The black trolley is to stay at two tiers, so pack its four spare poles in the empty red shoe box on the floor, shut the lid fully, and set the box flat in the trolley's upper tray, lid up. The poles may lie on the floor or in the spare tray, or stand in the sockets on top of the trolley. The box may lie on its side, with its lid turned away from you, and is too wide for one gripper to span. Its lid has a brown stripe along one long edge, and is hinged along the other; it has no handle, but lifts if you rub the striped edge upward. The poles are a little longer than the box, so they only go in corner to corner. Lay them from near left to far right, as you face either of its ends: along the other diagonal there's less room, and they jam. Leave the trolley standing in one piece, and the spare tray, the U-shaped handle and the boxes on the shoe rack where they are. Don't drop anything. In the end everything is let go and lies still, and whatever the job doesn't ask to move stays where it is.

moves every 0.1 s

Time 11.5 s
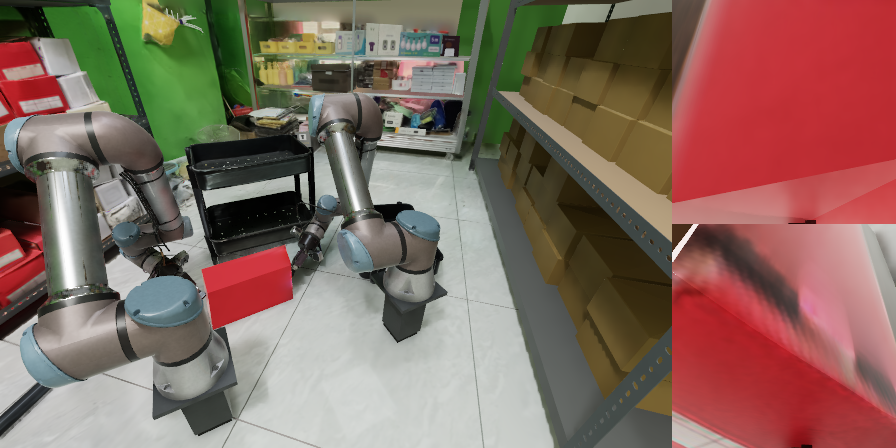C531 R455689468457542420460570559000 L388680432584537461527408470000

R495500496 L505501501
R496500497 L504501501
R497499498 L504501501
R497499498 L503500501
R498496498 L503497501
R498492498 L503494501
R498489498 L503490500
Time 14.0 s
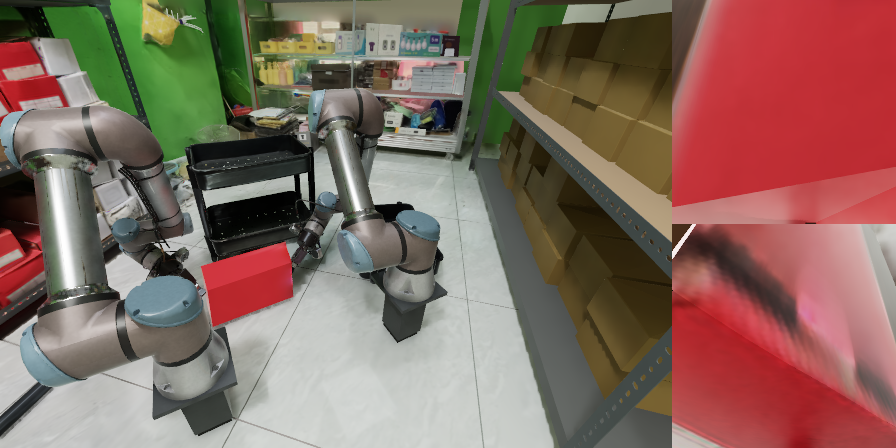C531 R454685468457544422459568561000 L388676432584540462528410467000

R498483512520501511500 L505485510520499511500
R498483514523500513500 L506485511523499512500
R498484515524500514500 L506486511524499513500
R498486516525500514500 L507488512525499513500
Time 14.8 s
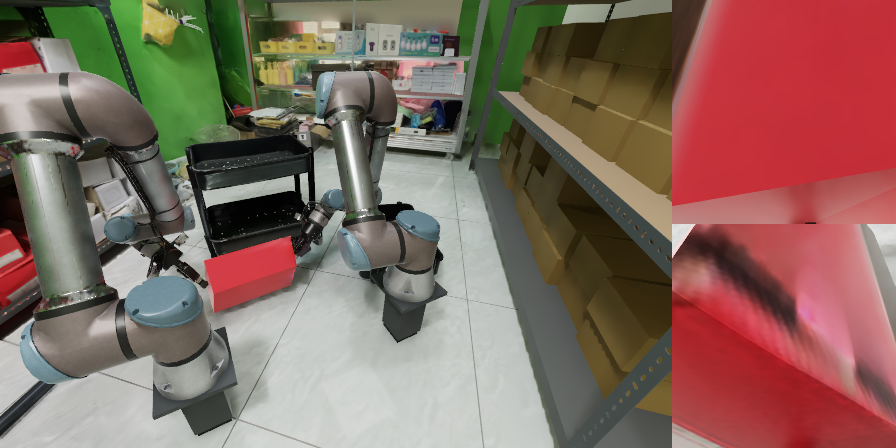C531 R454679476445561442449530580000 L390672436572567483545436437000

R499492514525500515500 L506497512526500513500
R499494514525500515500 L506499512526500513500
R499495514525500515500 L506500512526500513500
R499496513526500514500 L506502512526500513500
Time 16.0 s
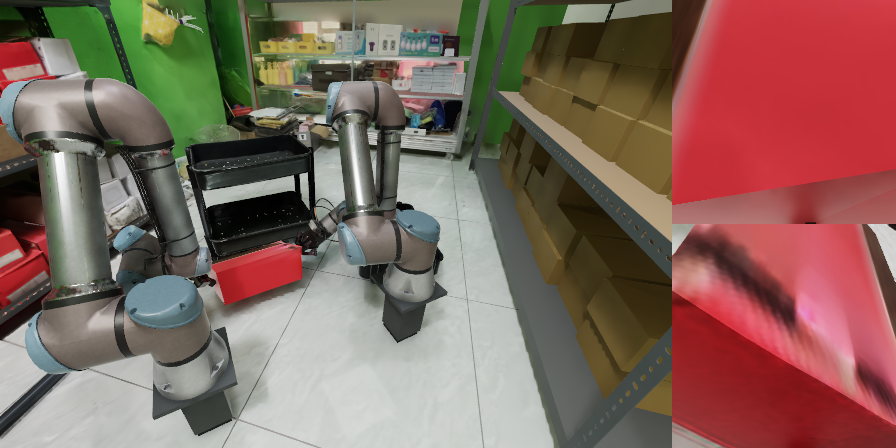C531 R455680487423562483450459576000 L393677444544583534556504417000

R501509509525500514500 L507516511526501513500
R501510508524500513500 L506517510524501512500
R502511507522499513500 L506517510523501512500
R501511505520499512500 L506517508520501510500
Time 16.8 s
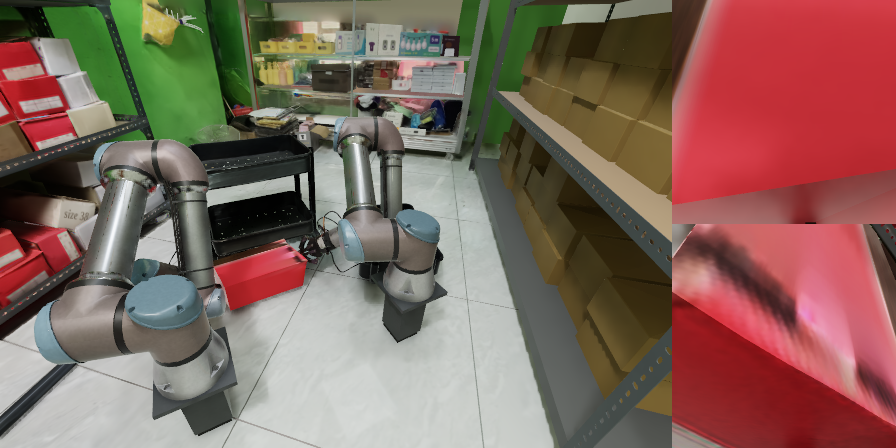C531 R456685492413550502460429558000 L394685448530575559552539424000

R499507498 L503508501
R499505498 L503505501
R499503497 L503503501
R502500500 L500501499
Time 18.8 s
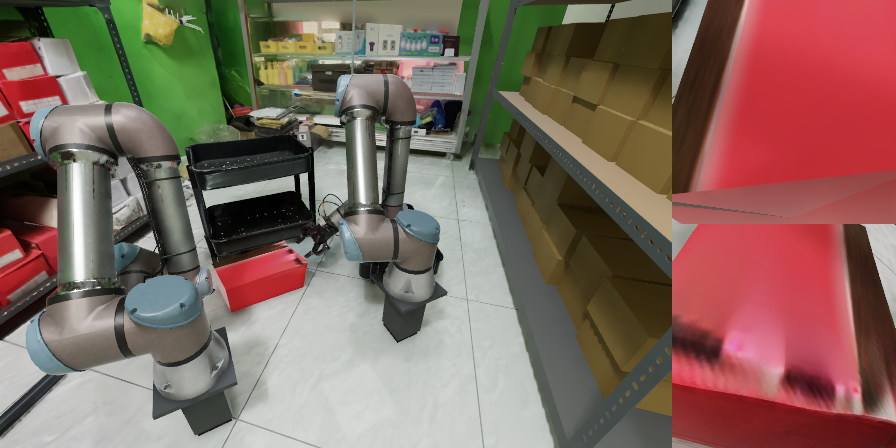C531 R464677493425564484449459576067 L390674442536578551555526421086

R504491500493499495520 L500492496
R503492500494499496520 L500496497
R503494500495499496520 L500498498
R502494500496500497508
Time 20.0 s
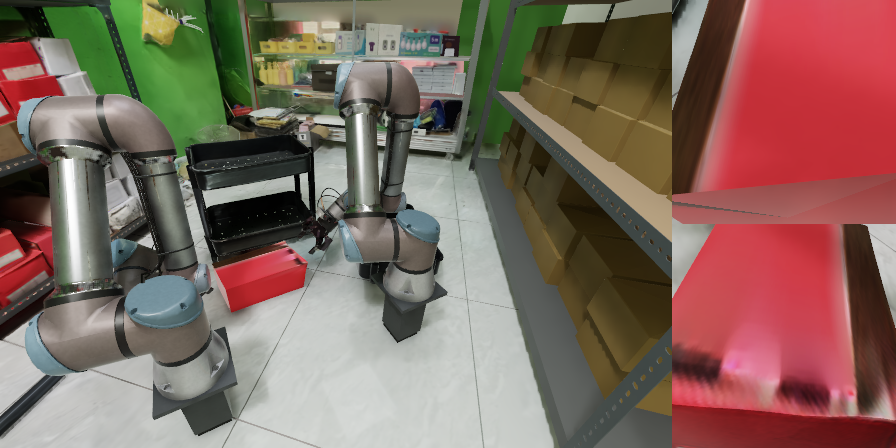C531 R465674493430567476446473580087 L390672442537578550555525420087

R501496500497500498500
R501497500498500498500
R501497500
hold
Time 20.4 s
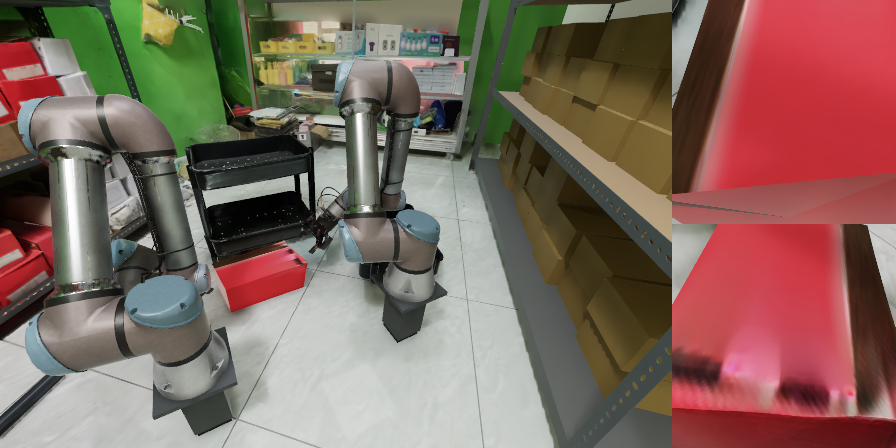C531 R466673493431568474446475580087 L390672442537578550555525420087

hold
hold
hold
hold
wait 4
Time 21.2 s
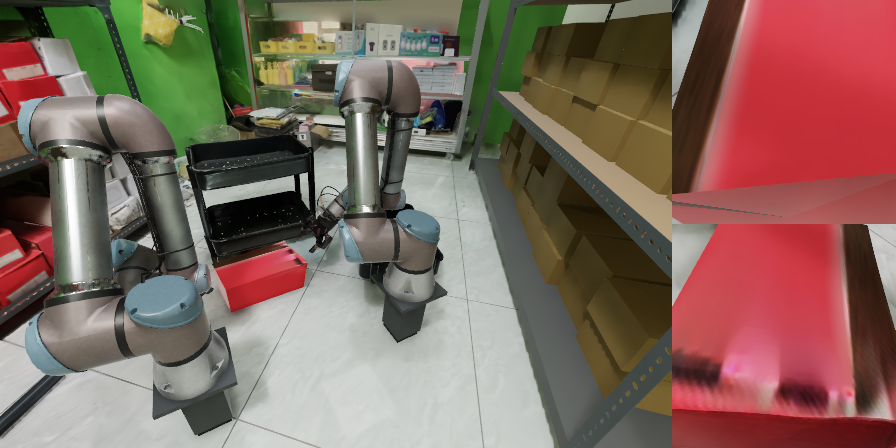C531 R466673493431568474446476580087 L390672442537578550555525420087

L499500500
L496500502
L491500503499500502500
L484500505498500503500
L478499507496499505500
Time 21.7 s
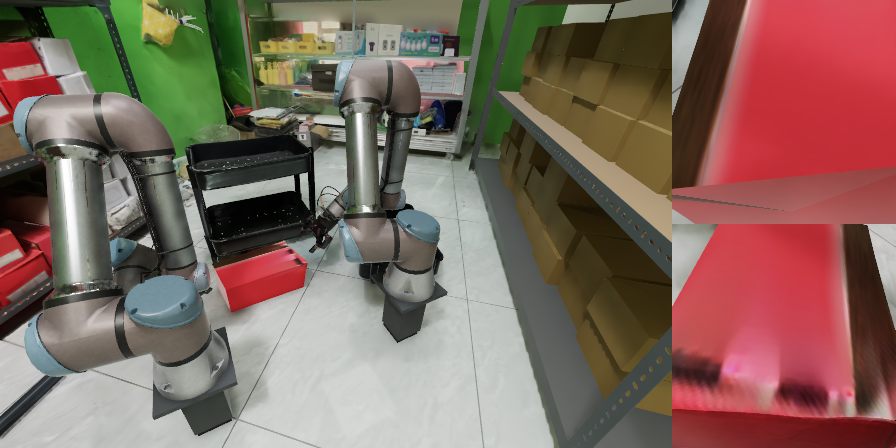C531 R466673493431568474446476580087 L388672442536579549555524420087

L471498508495499507500
L465497508494499508500
L459494508493499509500
L455490506492499510500
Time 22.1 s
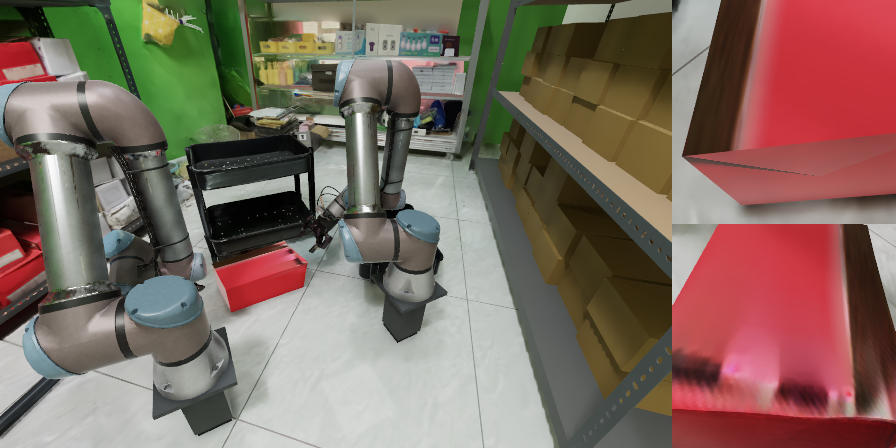C531 R466672493431568474446476580087 L380672444531584545554524419087

L451486504490499511500
L448480500489499511500
L446475496488500512500
L445469491488500512500
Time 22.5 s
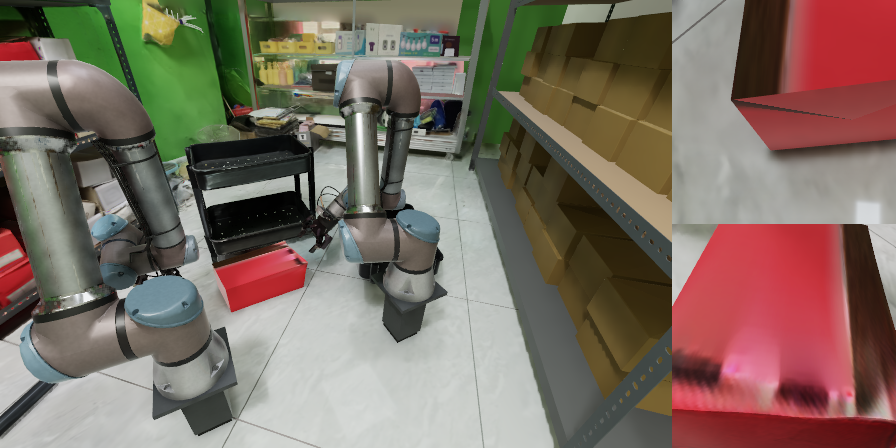C531 R466673493431568474446476580087 L368668445522590538553521418087

L446463485487501511500
L447457479486501511500
L449452473486501511500
L452448468486502510500
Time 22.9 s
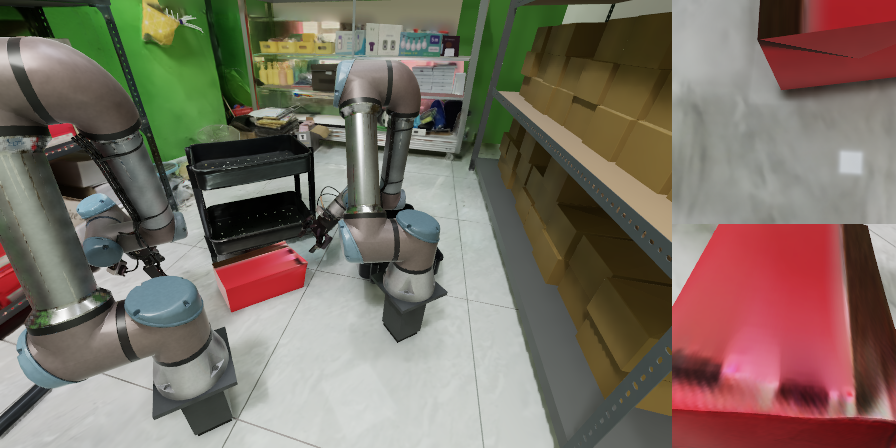C531 R466673493431568474446476580087 L357660441515595528550517415087

L456445463486502510500
L461443458486503509500
L466442455486503508500
L470442453486503507500
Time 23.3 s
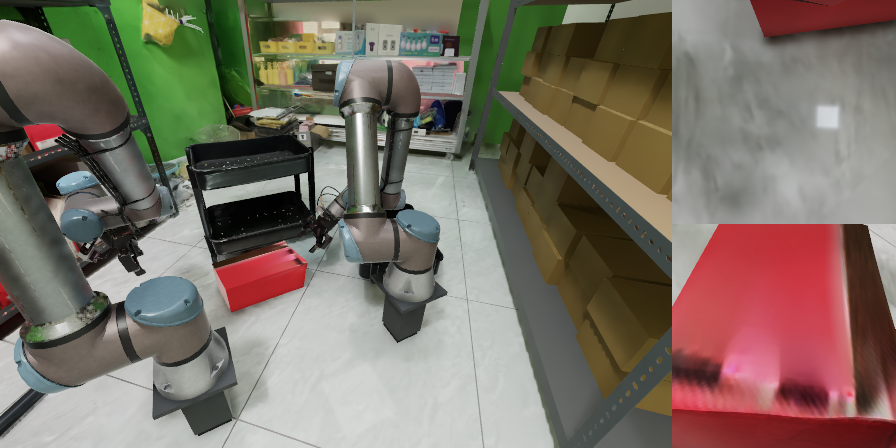C531 R466673493431568474446476580087 L346646431507599515547510413087

L475444452487503506500
L480448454488503505500
L484453457490503504500
L488460462492502503500
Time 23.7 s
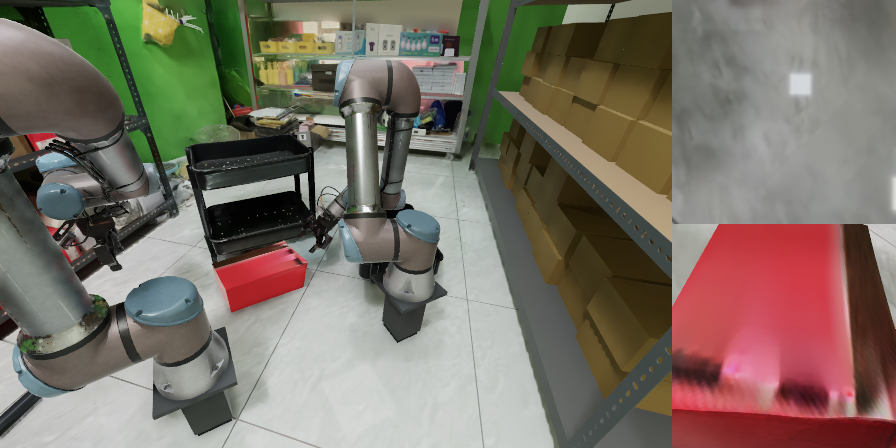C531 R466673493431568474446476580087 L341633420503600505545503411087

L491467468493502503500
L494476477495501502500
L496484485497501501500
L498491491
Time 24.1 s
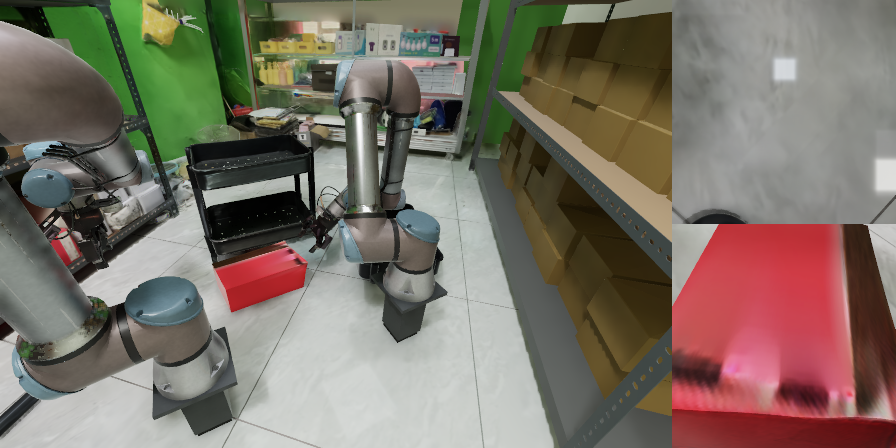C531 R466673493431568474446476580087 L339627414501600500544500410087

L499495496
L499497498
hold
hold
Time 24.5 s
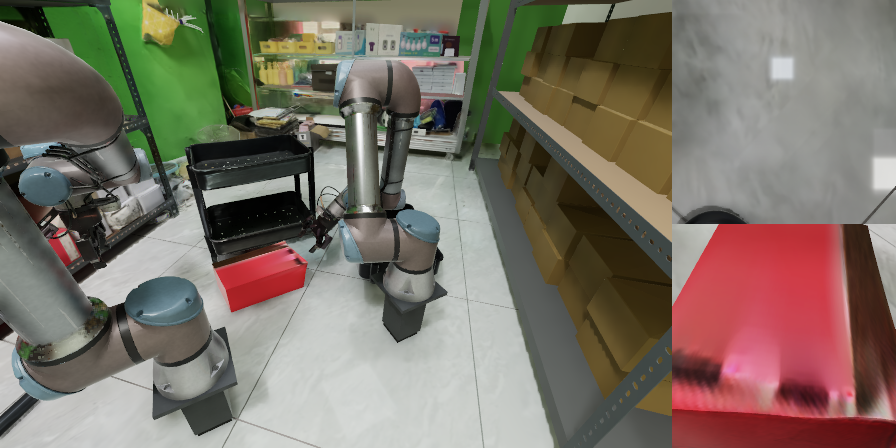C531 R466673493431568474445476580087 L339626413501600500544499410087

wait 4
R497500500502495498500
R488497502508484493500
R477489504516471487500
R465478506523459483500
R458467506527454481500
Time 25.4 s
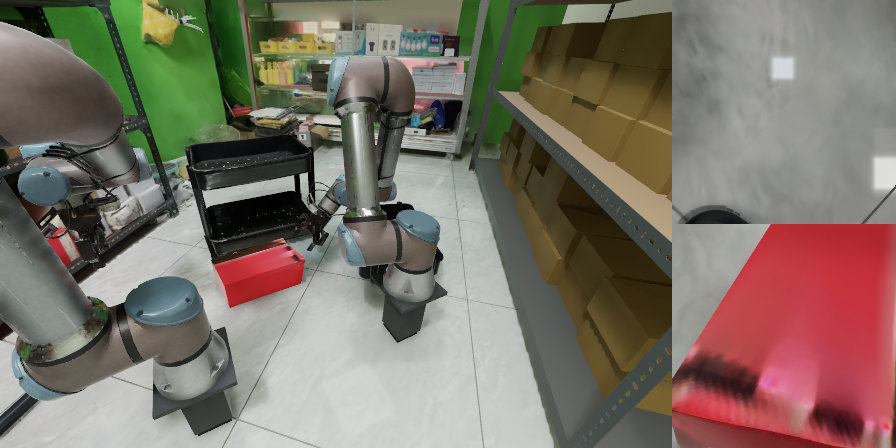C531 R461671494444577469429474565087 L339626413501600500543499410087

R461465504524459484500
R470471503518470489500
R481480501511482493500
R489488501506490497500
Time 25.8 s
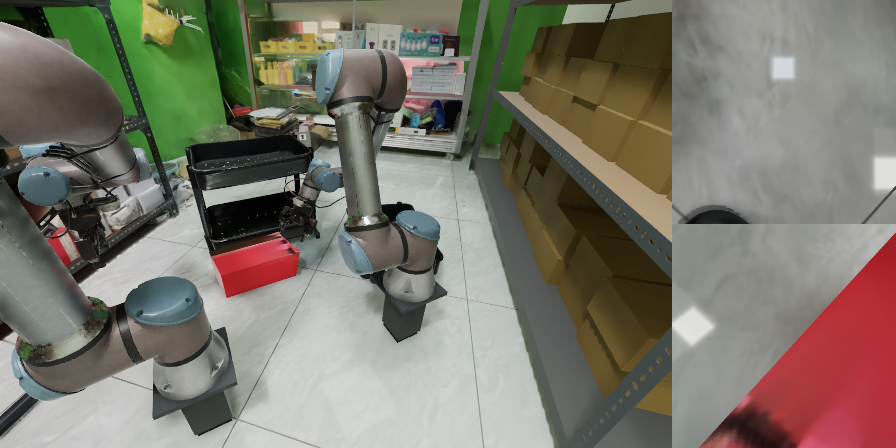C531 R454664494462587469411474538087 L339626413501600500543500410087

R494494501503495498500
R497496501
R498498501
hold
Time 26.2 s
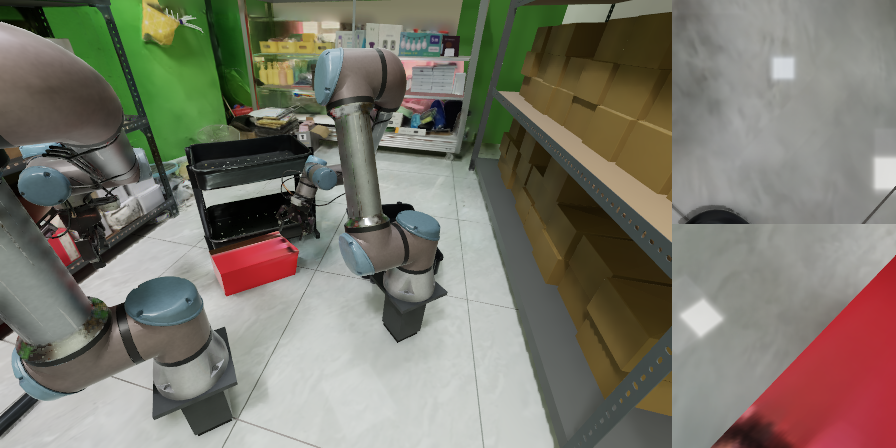C531 R453663495464588469410475534087 L339626413501600500544500410087

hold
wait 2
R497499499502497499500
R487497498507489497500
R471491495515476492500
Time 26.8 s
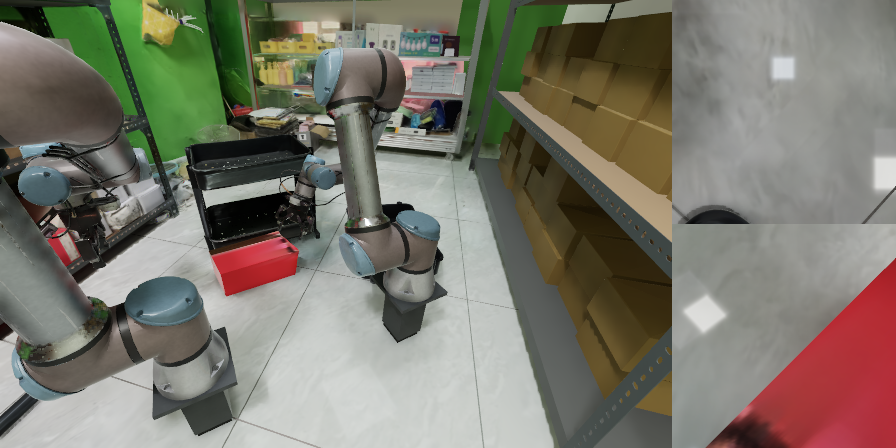C531 R452663495465589470409475533087 L339626413501600500544500410087

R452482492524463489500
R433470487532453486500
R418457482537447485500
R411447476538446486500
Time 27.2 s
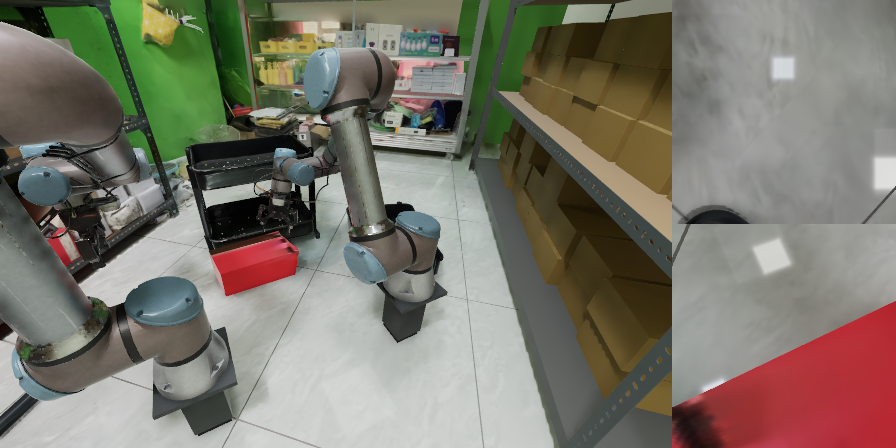C531 R440659493482596481402481498087 L339626413501600500544500410087

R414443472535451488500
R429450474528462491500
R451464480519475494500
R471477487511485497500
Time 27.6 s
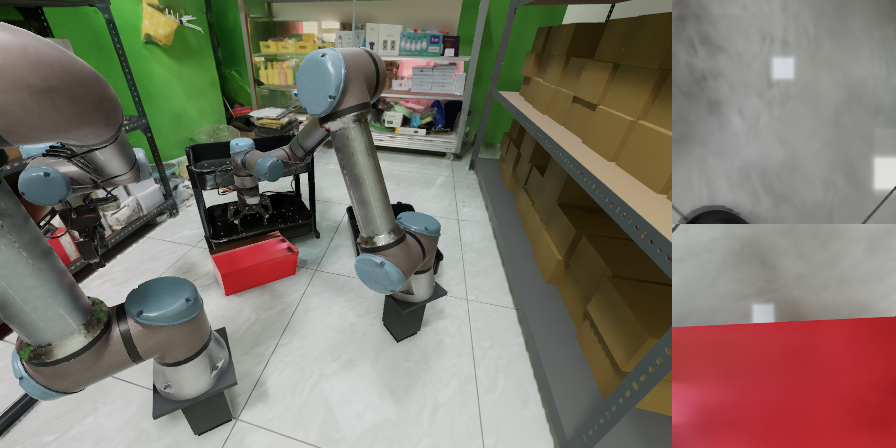C531 R420645486495600505410497456087 L339626413501600500544499410087

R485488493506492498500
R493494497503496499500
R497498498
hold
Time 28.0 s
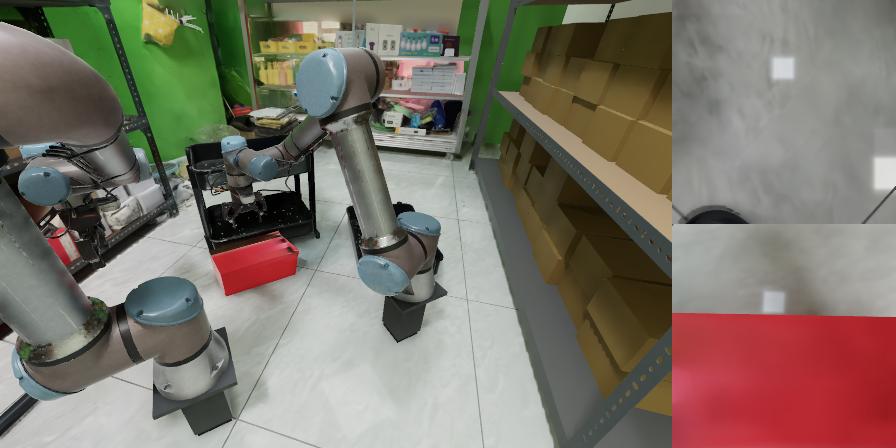C531 R417643485496600508412500452087 L339626413501600500544499410087

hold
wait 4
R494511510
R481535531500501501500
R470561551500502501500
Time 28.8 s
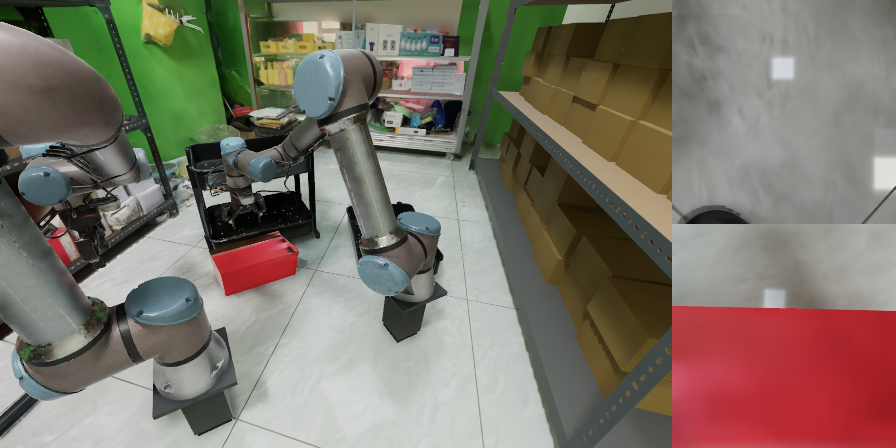C531 R416646487495600509413500452087 L339626413501600500544499410087

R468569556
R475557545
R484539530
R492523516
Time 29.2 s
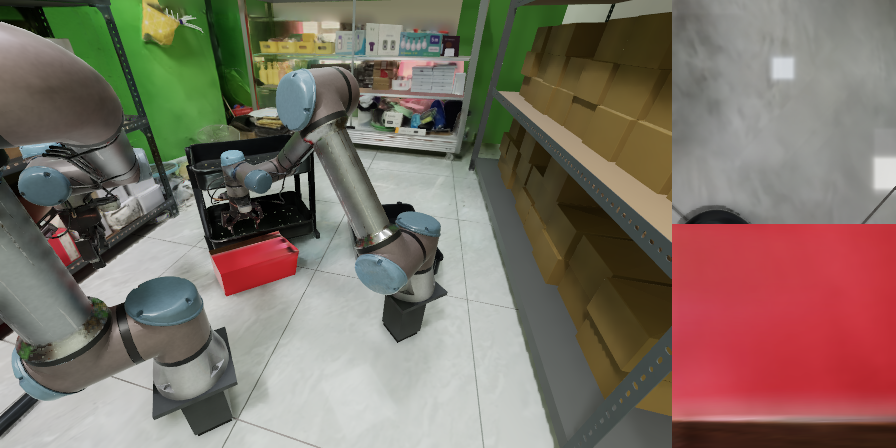C531 R410659498495599509412500453087 L339626413501600500544499410087

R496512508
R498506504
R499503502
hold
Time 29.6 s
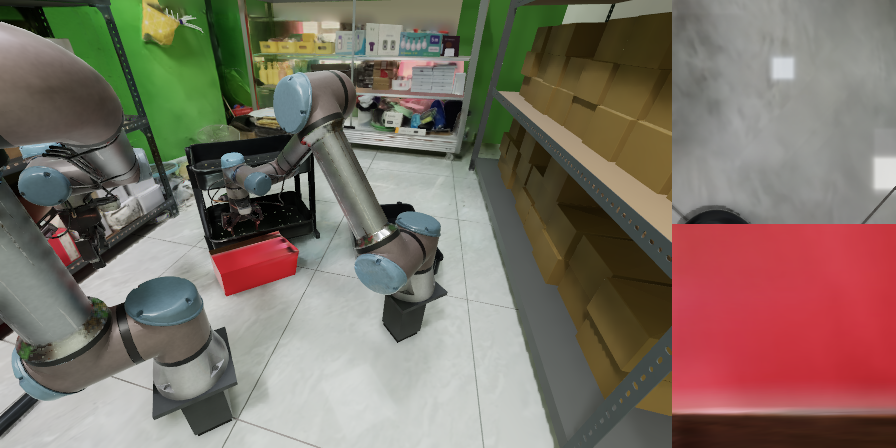C531 R408662500495599509412500453087 L339626413501600500544499410087

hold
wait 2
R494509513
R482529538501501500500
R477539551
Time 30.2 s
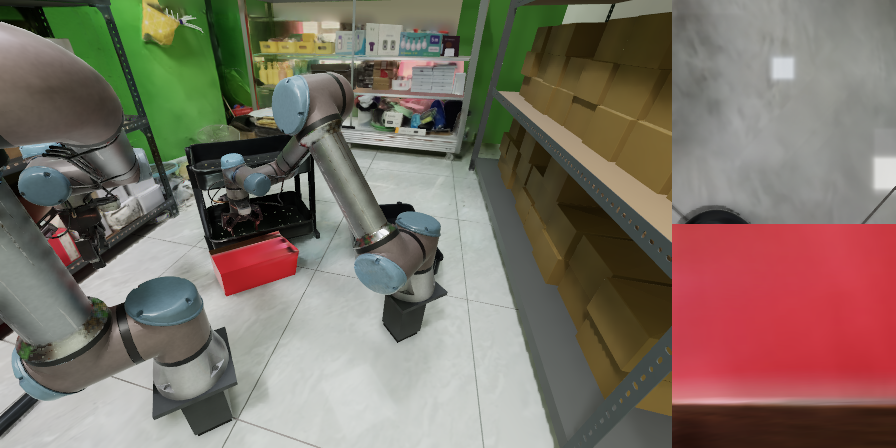C531 R407664503495599509412500453087 L339626413501600500544499410087

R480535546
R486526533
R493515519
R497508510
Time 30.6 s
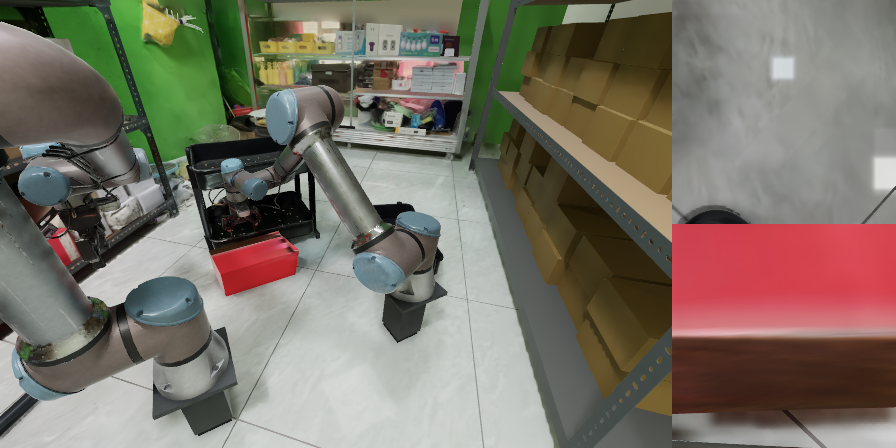C531 R403671512495599509411500454087 L339626413501600500544499410087

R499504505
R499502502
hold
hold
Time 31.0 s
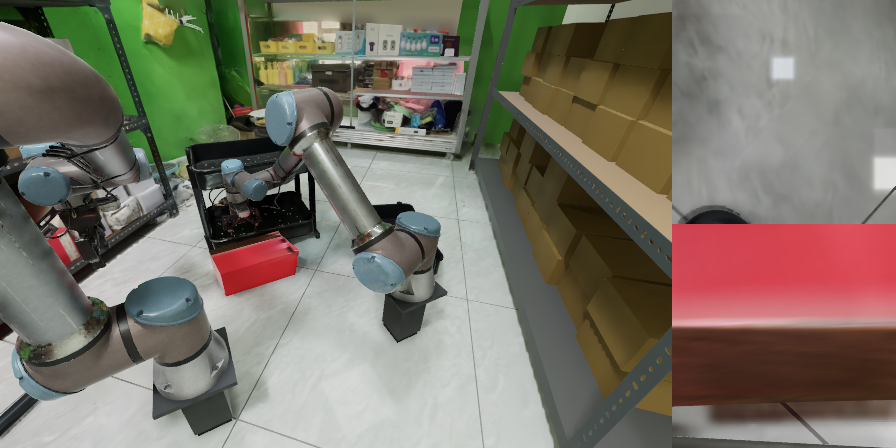C531 R403672513495599510411500454087 L339626413501600500544499410087

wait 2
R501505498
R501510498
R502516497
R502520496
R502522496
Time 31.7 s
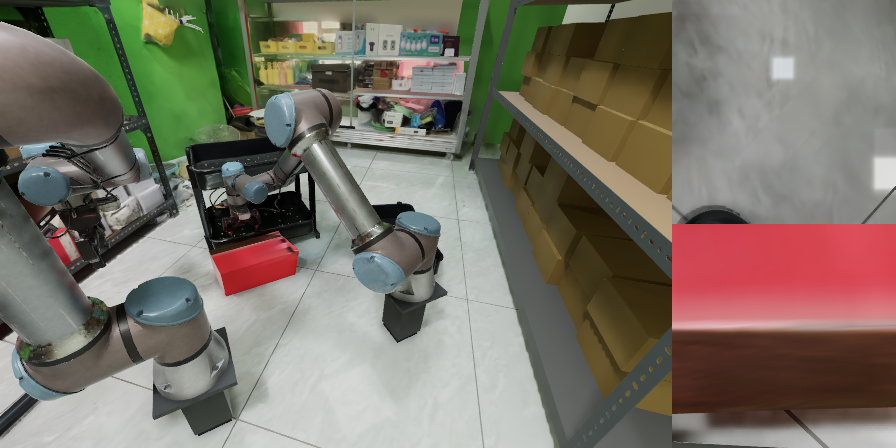C531 R403674513495599510411500454087 L339626413501600500544499410087

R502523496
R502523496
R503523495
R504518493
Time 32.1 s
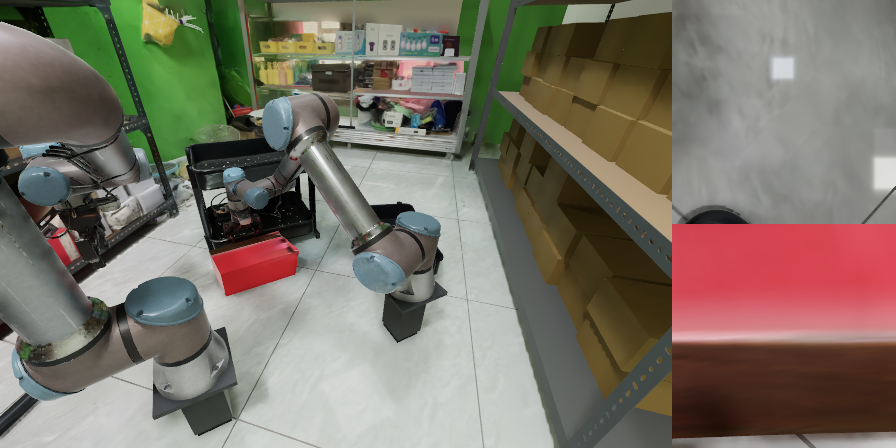C531 R403680512495599510411500454087 L339626413501600500544499410087

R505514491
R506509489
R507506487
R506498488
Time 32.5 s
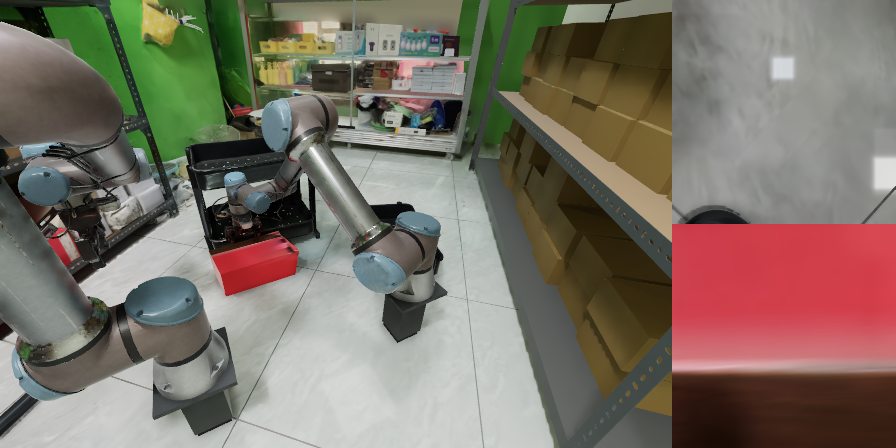C531 R404683510495599510411500454087 L339626413501600500544499410087

R505490490501500500500
R503482493
R503478494502500501500
R503476495502500501500
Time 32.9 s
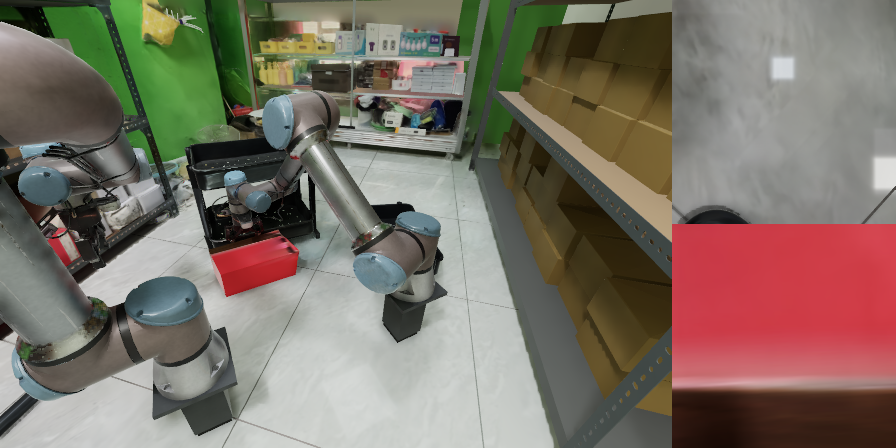C531 R405680508495599511411500454087 L339626413501600500544499410087

R503475495503500502500
R503475495503500502500
R502475495503500502500
R502475494503500502500
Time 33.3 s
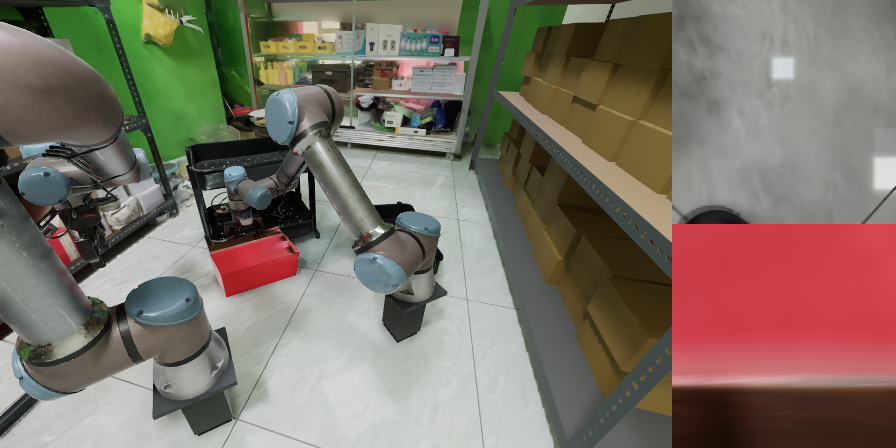C531 R406674507493599513411500454087 L339626413501600500544499410087

R503475494503500502500
R503476493503500502500
R504476493503500502500
R504476492503500502500
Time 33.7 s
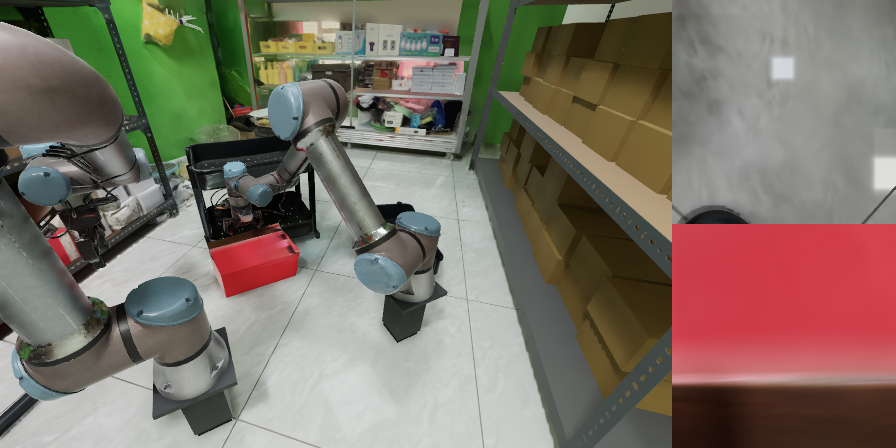C531 R407669506492598515411500454087 L339626413501600500544499410087

R504476492503500501500
R504477491503500501500
R505477490
R505478489
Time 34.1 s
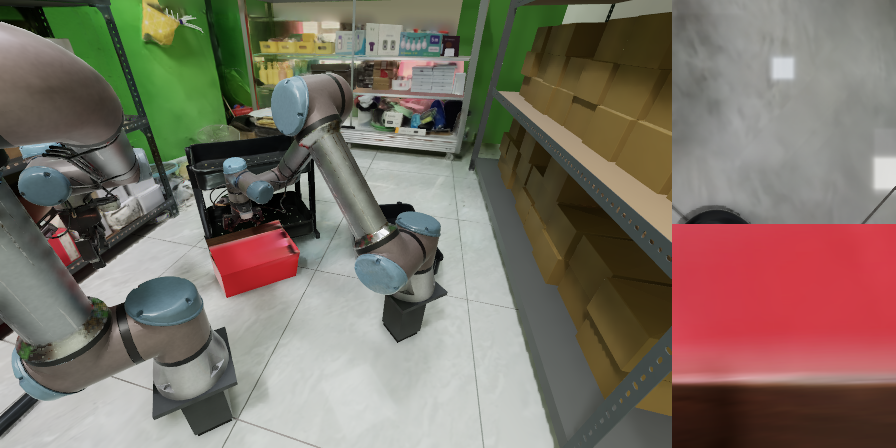C531 R407664504491598518411500454087 L339626413501600500544499410087

R506478488
R507479487
R507479487
R507480486
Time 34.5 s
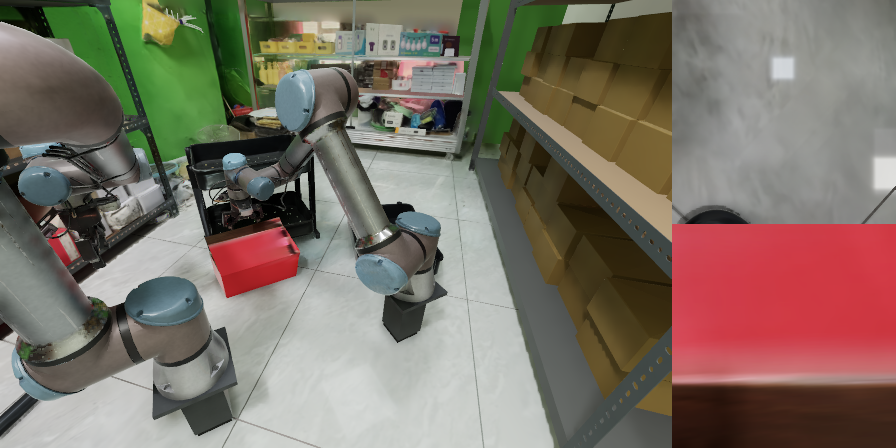C531 R409659502491598518411500454087 L339626413501600500544499410087

R508481485
R508482484
R509482484498500499500
R509483483497500499500
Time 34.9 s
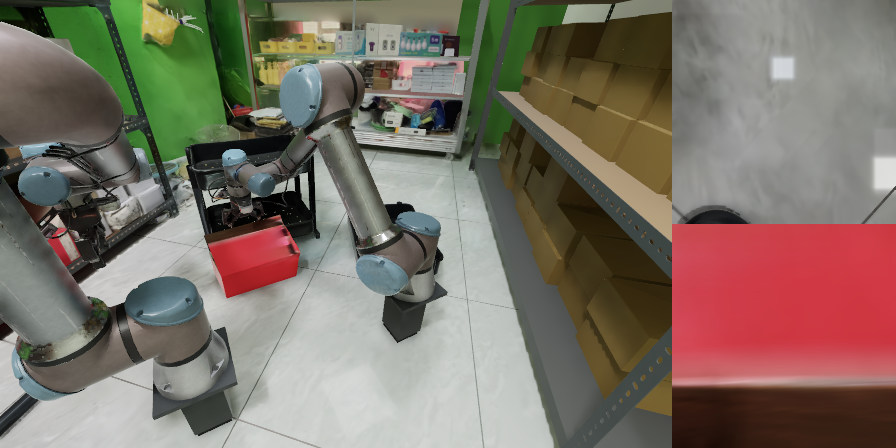C531 R411654498491598518411500454087 L339626413501600500544499410087

R509484483496500498500
R509485482495500498500
R510485481495500498500
R510486480495500497500
